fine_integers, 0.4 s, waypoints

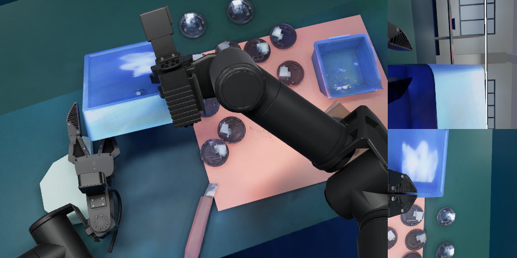R 525 63 170, 56 11 -82, 30 -95 7, 4. L 445 241 113, 98 18 4, 18 -98 -7, 44. Camera 148 18 1046, 26 0 -97, 1 -100 0
52486,6298,17008,-29361,-4903,-9327,395,44525,24125,11320,-20561,-1166,-21304,4368

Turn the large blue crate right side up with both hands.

52482,6307,17025,-29359,-4893,-9331,0,45053,24256,11464,-20513,-1215,-21290,0
